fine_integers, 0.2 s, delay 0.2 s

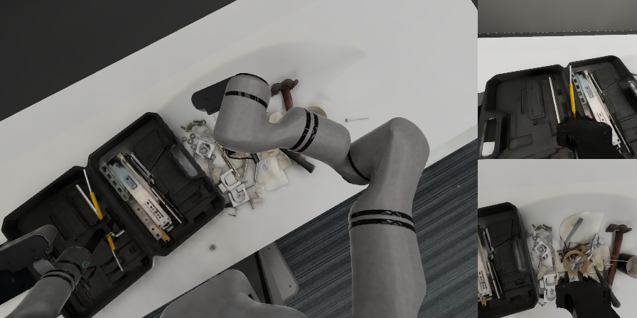R 304 -242 113, -3 -1 -100, -6 -100 1, 30. L 312 178 98, 39 -3 -92, -6 -100 1, 8. Camera 246 -192 706, 6 -5 -100, -49 -87 1
30412,-24234,11342,31330,-965,-481,2955,31227,17783,9807,30609,-898,6221,847

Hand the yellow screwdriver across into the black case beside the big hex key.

27130,-29861,10465,31177,2361,-790,3000,30734,23488,8418,30941,2405,6318,0
